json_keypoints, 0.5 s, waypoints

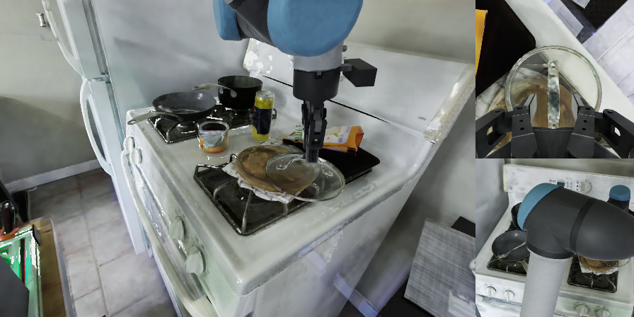R 609 -99 122, 10 -10 -99, -67 -74 1, 45. Camera 256 -346 350, 49 68 -54, 83 -55 5
{"arm": {"points": [596.3, -87.2, 241.0, 630.7, -75.5, 122.2, 586.9, -123.4, 122.5]}}

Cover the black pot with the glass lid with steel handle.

{"arm": {"points": [597.3, -86.4, 222.4, 631.4, -74.2, 103.4, 587.5, -122.5, 103.8]}}
